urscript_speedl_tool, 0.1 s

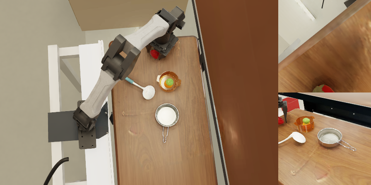R 64 1278 474, -2 100 -2, 82 0 -57, 58. Camera 1298, 0 97 23, 100 0 0

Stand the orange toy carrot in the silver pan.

speedl(in_tool([0.003, 0.076, -0.224, -0.06, 0.21, -0.18]), a=5)
rq_move(58)
